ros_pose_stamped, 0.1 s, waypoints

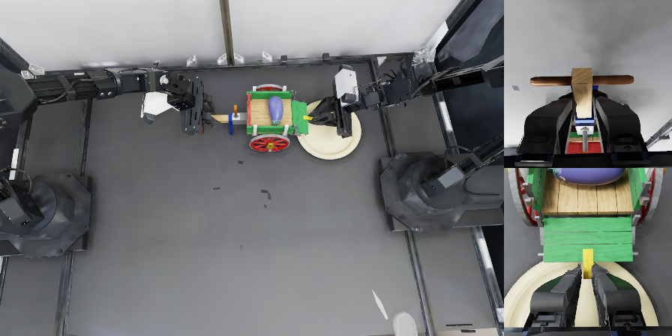R 211 -209 54, 6 79 -61, 100 -6 2, 10. L 224 49 56, -3 -46 -89, 100 -6 0, 15. Camera -162 -30 810, 31 -1 -95, -6 -100 -1
right_pose: {position: {x: 0.2110, y: -0.2085, z: 0.0536}, orientation: {x: -0.650, y: -0.620, z: -0.326, w: 0.296}}
right_gripper: {position: 0.0097}
left_pose: {position: {x: 0.2238, y: 0.0489, z: 0.0559}, orientation: {x: 0.706, y: 0.667, z: -0.173, w: 0.163}}
left_gripper: {position: 0.0154}

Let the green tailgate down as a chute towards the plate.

right_pose: {position: {x: 0.2089, y: -0.2104, z: 0.0516}, orientation: {x: -0.653, y: -0.621, z: -0.316, w: 0.297}}
right_gripper: {position: 0.0057}
left_pose: {position: {x: 0.2238, y: 0.0489, z: 0.0559}, orientation: {x: 0.708, y: 0.667, z: -0.171, w: 0.161}}
left_gripper: {position: 0.0000}
